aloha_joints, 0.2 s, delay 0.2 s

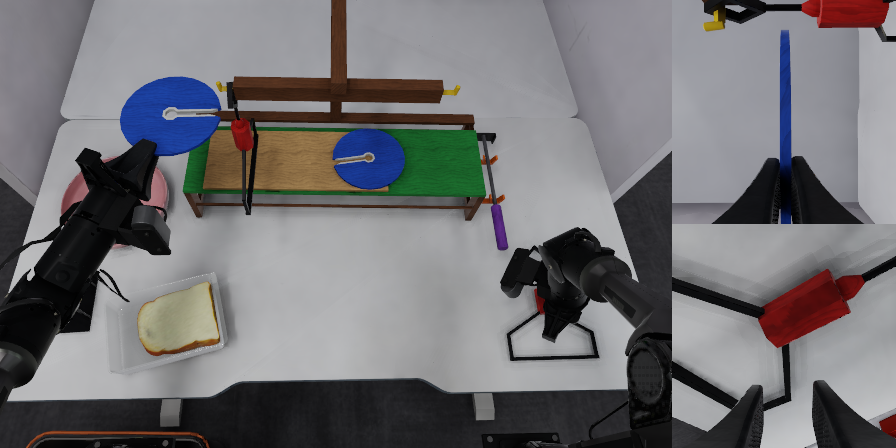R joints -3 97 -46 -32 51 -39, 245 -410 63, -8 -38 -92, 85 -51 14, 26. L joints 8 71 -36 46 -40 52, 380 242 336, 93 -36 0, 0 0 -100, 5. Camera 13 6 849, 45 -2 -89, -1 -100 2
[0.139, 1.247, -0.631, 0.794, -0.692, 0.905, 0.05, -0.055, 1.686, -0.796, -0.560, 0.889, -0.682, 0.26]

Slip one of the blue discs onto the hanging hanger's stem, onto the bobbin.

[0.139, 1.247, -0.631, 0.794, -0.692, 0.905, 0.00, -0.072, 1.730, -0.821, -0.583, 0.932, -0.708, 0.26]
